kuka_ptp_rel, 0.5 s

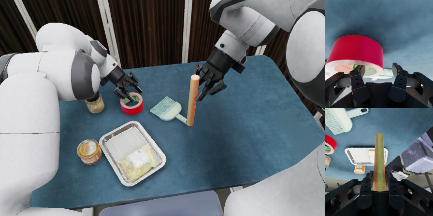R joints 1 -3 -6 -131 34 99 -4, 406 -152 253, -33 59 -74, -87 -49 0, 24. L joints -7 54 6 -77 -45 101 -86, 630 73 43, -36 -62 -70, 86 -50 0, 56. Camera -97 -7 790, 65 -4 -76, -9 -100 -3

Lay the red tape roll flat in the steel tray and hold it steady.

R: PTP_REL {A1 -0.05, A2 0.00, A3 0.03, A4 0.00, A5 0.00, A6 0.00, A7 0.00}
R: GRIP(0.0)
L: PTP_REL {A1 -0.29, A2 -0.26, A3 0.18, A4 -0.33, A5 0.21, A6 0.19, A7 -0.33}
L: GRIP(0.0)
